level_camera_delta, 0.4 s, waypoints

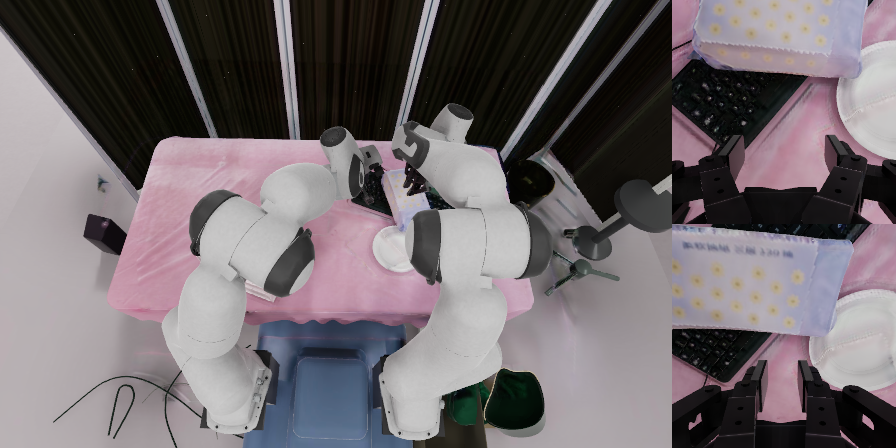R 262 967 662, -19 98 -3, 31 3 -95, 24. L 123 990 658, 35 93 11, 33 -1 -94, 60. Camera 1159, 2 88 48, 100 -2 0

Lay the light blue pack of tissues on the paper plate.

R538518525499504504499 L544525521502507500499
